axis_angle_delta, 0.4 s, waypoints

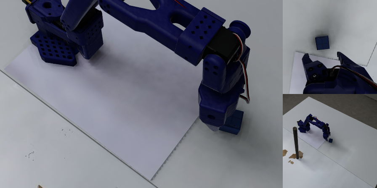R 260 37 46, 15 1 -99, 32 -95 4, 58. Camera 321 -194 531, -30 34 -89, 74 67 0

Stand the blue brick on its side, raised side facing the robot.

position: 1.8 1.1 0.3; rotation: -0.14 0.20 0.97 4.2; gripper: 5.7
